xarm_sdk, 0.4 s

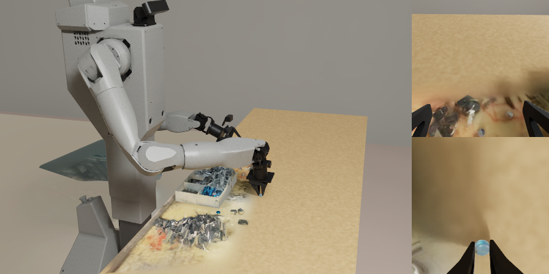R 610 -6 17, 2 22 -98, 100 -3 1, 15. L 437 236 131, 92 -2 -38, -2 -100 2, 89. Camera 973 -1651 874, -33 88 -34, 94 35 0
right.set_servo_cartesian([610.0, -6.3, 17.5, 179.5, -12.5, 88.2])
right.set_gripper_position(141)
left.set_servo_cartesian([436.9, 236.2, 131.3, 177.4, -67.7, 1.5])
left.set_gripper_position(845)

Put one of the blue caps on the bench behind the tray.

right.set_servo_cartesian([606.0, 5.6, 15.6, 179.9, -14.0, 88.7])
right.set_gripper_position(0)
left.set_servo_cartesian([436.7, 236.2, 131.2, 177.4, -67.6, 1.5])
left.set_gripper_position(843)
